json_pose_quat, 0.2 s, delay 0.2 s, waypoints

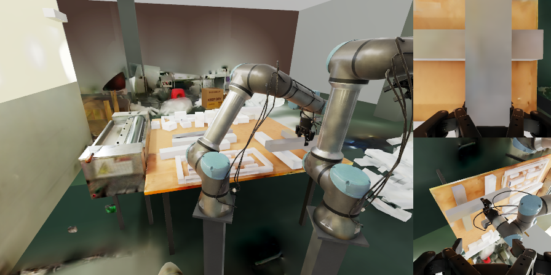R 393 -494 432, 50 61 -61, -35 79 51, 88. L 555 -220 98, 0 0 -100, -90 -43 0, 63. Camera -648 123 597, 90 21 -39, 22 -98 -1
{"right": {"position": [0.393, -0.494, 0.432], "rotation": [0.308, -0.086, 0.894, 0.314], "gripper": 0.088}, "left": {"position": [0.555, -0.220, 0.098], "rotation": [0.001, -0.846, 0.533, 0.001], "gripper": 0.063}}

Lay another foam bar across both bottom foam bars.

{"right": {"rotation": [0.305, -0.086, 0.896, 0.310]}, "left": {"position": [0.548, -0.228, 0.098], "rotation": [0.000, -0.846, 0.534, 0.000], "gripper": 0.023}}
